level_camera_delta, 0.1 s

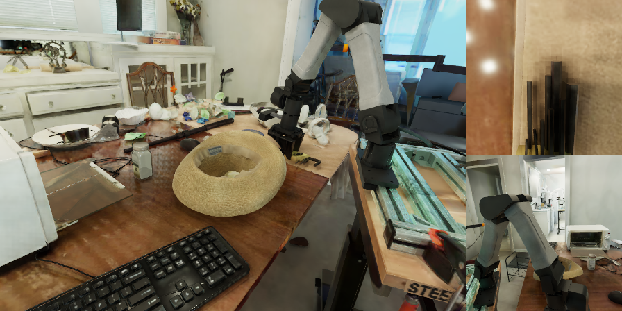R 233 364 841, -9 99 5, 61 1 79, 46. Camera 389, 2 41 91, 100 -5 0

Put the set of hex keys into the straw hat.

R480440501513483514456
